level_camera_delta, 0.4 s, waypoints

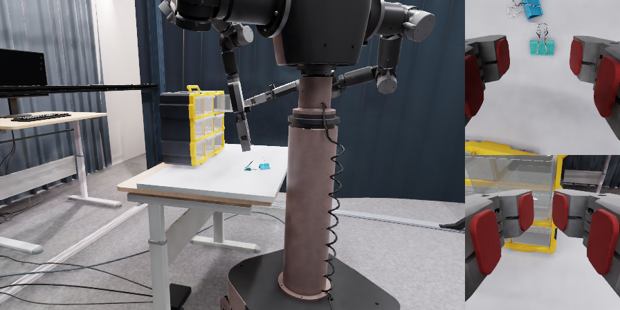R 65 107 1579, -93 34 15, 17 1 99, 26. L 58 258 1254, 20 98 0, -10 2 -99, 72. Camera 355, 0 23 97, 100 0 0

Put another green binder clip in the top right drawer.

R500504498500500500499 L500505499500500500501
